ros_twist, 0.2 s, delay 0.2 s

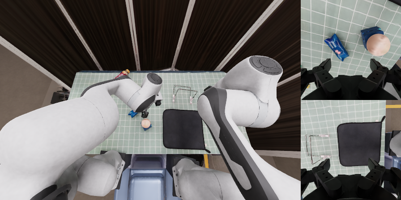R 336 -250 324, 3 -1 -100, -100 -1 -3, 85. L 337 85 156, -13 23 -96, -93 -37 4, 85. Camera 121 4 858, 38 4 -92, 10 -99 1

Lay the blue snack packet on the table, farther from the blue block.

right_twist: {linear: {x: 0.000, y: 0.000, z: 0.000}, angular: {x: 0.00, y: 0.00, z: 0.00}}
right_gripper: {position: 0.085}
left_twist: {linear: {x: 0.053, y: 0.026, z: -0.041}, angular: {x: 0.18, y: 0.06, z: 0.38}}
left_gripper: {position: 0.085}
